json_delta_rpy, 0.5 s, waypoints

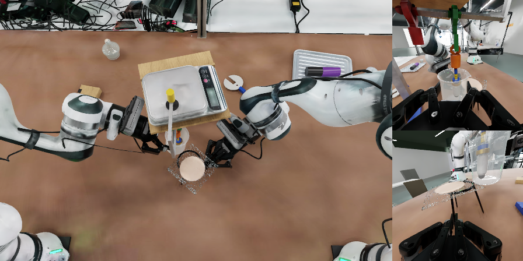R 301 -13 64, -56 74 -37, 82 55 -14, 6. L 350 80 197, -21 -94 -25, -98 22 -1, 68. Camera 3 0 1023, 42 2 -91, 3 -100 -1

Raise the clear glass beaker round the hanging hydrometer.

{"right": {"position": {"x": 33.0, "y": 31.7, "z": -6.0}, "rotation": {"roll": 0.0, "pitch": 1.9, "yaw": -2.7}, "grip": 0.00}, "left": {"position": {"x": -6.7, "y": -5.2, "z": 0.1}, "rotation": {"roll": 0.1, "pitch": 0.7, "yaw": -0.7}, "grip": 0.31}}
